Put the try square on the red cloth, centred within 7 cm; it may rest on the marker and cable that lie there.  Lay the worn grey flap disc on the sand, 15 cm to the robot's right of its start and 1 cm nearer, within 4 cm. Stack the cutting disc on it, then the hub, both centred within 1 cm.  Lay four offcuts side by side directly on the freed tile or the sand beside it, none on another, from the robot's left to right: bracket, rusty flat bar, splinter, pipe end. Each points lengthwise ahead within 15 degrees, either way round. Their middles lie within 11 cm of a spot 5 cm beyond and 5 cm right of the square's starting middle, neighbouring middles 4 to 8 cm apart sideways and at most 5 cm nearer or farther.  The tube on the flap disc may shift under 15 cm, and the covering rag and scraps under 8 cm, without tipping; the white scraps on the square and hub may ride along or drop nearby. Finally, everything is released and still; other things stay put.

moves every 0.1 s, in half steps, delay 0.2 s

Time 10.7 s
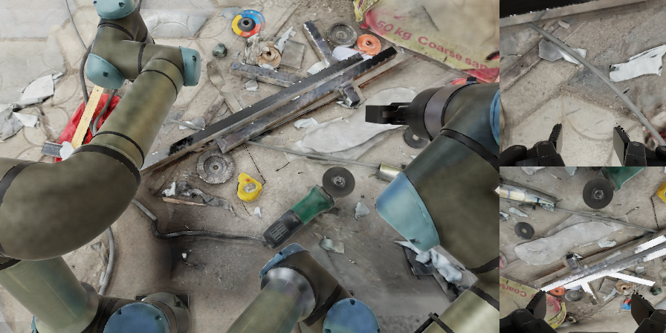C571 R568639326503587550400503499088 L445718394505600504407506463056

L625508570493460508500
L609530561496474505500
L594550551497486503500
L560556532
L543544524
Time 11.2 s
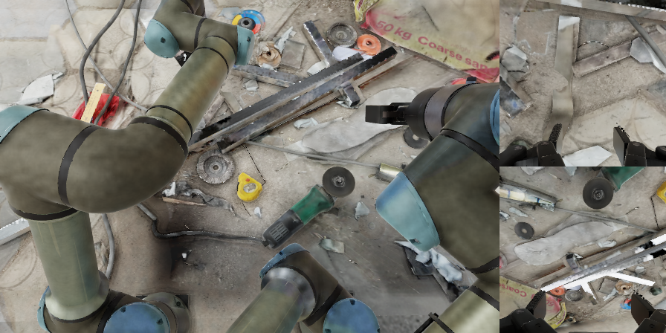C571 R568639326503587550400503499088 L471723408500600500419500441056

L518524510
L510510506
hold
hold
hold
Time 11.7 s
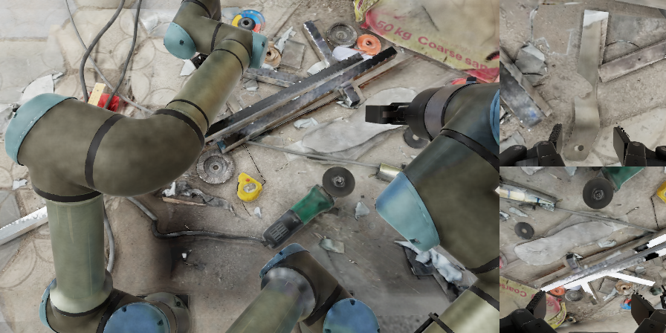C571 R568639326503587550400503499088 L476729411500600500420500441056

hold
L504526493
L508550485500502500500
L508566485
L505562491
L501550496
L500540497
L498520499
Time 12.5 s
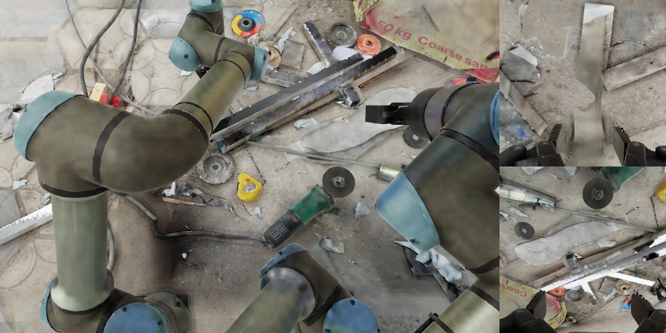C571 R568639326503587550400503499088 L477740410500600500419500441056

L498510499
L498500499500500500460
L498500499500500500460
L498500499500500500460
L500498500500500500461
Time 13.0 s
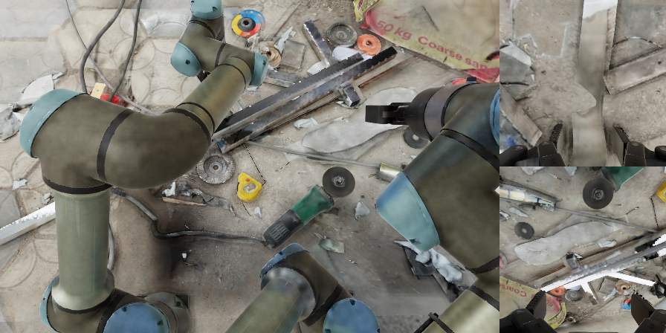C571 R568639326503587550400503499088 L477743409500600500419500441039

L500498500500500500466
L500498500500500500466
L496472502500500500466
L490446505
L456426517500510500490
